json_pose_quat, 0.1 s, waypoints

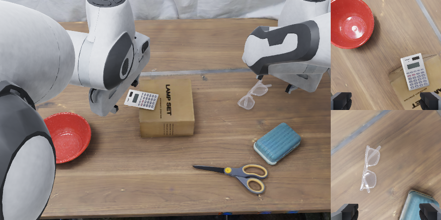R 600 -276 149, 1 0 -100, -59 -81 0, 70. L 532 122 203, 0 -1 -100, 85 -52 1, 78. Camera 11 43 874, 57 -2 -82, -4 -100 0
{"right": {"position": [0.600, -0.276, 0.149], "rotation": [0.001, -0.951, 0.310, -0.003], "gripper": 0.070}, "left": {"position": [0.532, 0.122, 0.203], "rotation": [0.006, 0.872, 0.489, -0.002], "gripper": 0.078}}

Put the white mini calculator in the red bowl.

{"right": {"position": [0.637, -0.277, 0.121], "rotation": [-0.001, -0.951, 0.309, 0.003], "gripper": 0.072}, "left": {"position": [0.562, 0.106, 0.182], "rotation": [0.002, 0.844, 0.537, 0.000]}}
